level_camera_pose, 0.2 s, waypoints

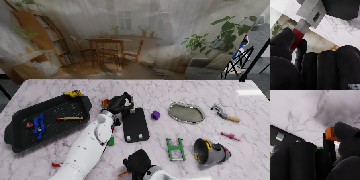R -11 670 168, -33 93 -13, 31 -3 -95, 13, tips -12 -137 183, 2 -159 189, -24 -135 99, -2 -129 88, 10 -129 84. L -12 626 482, 95 24 20, -21 2 98, 12, tips -8 146 194, 3 158 182, -23 135 90, -9 132 79, 7 126 76. Camera 705, 0 73 68, 100 -1 0
R497668292467593487531497405013t500500500i500500500m500500500r500500500l500500500 L497656371595524520479502598012t500500500i500500500m500500500r500500500l500500500

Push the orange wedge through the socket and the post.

R503662299465593488529499404000 L497656371595524520479502598000t499500500i500501501
